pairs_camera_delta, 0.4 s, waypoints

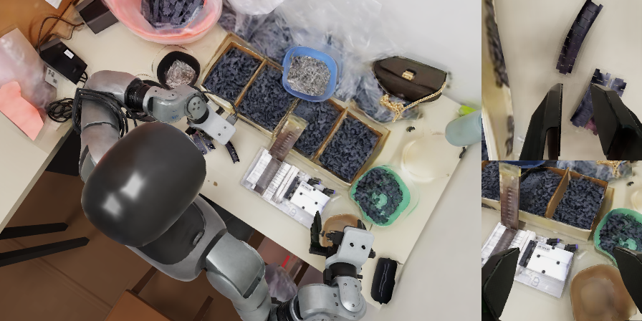R 202 124 652, 15 -70 69, 97 22 2, 82. L -66 -68 817, 27 35 89, -62 78 -12, 23. Camera 848, 0 -14 -99

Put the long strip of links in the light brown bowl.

R: position x=+0 y=+0 z=+0 | L: position x=-49 y=-39 z=-24 rotation rx=-0.3 ry=+1.1 rz=+0.7 grip=+29
